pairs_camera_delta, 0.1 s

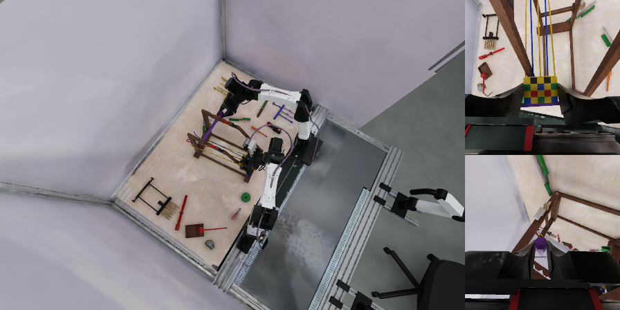R -62 -220 1182, -60 29 74, 73 59 36, 24. L 61 31 1117, -77 -11 63, 47 -76 45, 72. Camera 1298, 1 -28 -96

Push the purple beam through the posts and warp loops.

R: position x=-1 y=+1 z=-4 rotation rx=-0.3 ry=-0.6 rz=-0.1 grip=-24 | L: position x=+7 y=+11 z=+15 rotation rx=-3.4 ry=+2.2 rz=-0.2 grip=-41
